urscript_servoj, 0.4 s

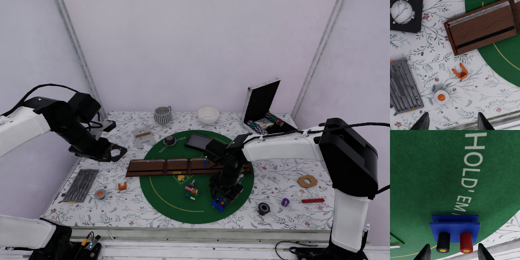R joints 55 111 75 -51 -16 95, 173 -80 37, -18 20 -96, -64 -77 -3, 48. L joints -17 73 69 -71 1 -1, 241 326 181, 25 -10 -96, -27 -96 3, 48. Camera -167 -1 655, 76 2 -65, 2 -100 0
servoj([0.9524, 1.9293, 1.3081, -0.8895, -0.2732, 1.6537]) # right
rq_move(126) # right
servoj([-0.2957, 1.2718, 1.2048, -1.2435, 0.0196, -0.0204]) # left
rq_move(126) # left

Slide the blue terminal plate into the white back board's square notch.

servoj([0.9510, 1.9523, 1.3110, -0.8909, -0.2650, 1.6515]) # right
rq_move(127) # right
rq_move(125) # left
